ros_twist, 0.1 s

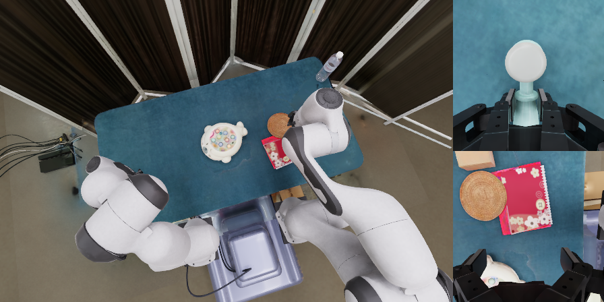R 324 -250 312, -1 0 -100, -100 -1 1, 85. L 300 492 36, -19 -13 -97, -57 82 0, 25. Camera 130 66 1164, 21 -4 -98, -21 -98 0

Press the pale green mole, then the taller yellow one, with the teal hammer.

right_twist: {linear: {x: 0.000, y: 0.000, z: 0.000}, angular: {x: 0.00, y: 0.00, z: 0.00}}
right_gripper: {position: 0.085}
left_twist: {linear: {x: 0.000, y: 0.000, z: 0.000}, angular: {x: 0.00, y: 0.00, z: 0.00}}
left_gripper: {position: 0.017}
